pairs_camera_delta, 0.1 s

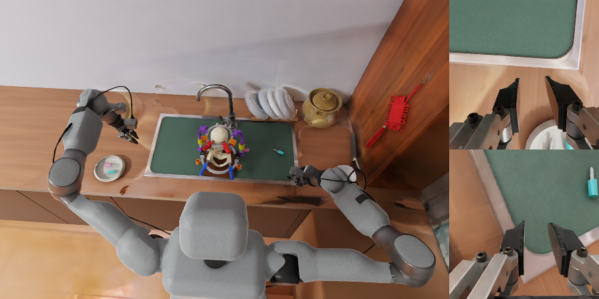R 318 124 1287, -31 1 95, 44 -89 15, 26. L -428 -45 1282, 27 49 83, 7 85 -52, 24. Camera 1227, 0 -55 -84

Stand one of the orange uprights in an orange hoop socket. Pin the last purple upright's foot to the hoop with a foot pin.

R: position x=+37 y=+26 z=-17 rotation rx=+1.5 ry=+4.6 rz=+6.7 grip=+1 | L: position x=-50 y=+12 z=+5 rotation rx=-0.4 ry=-2.1 rz=+2.5 grip=-1
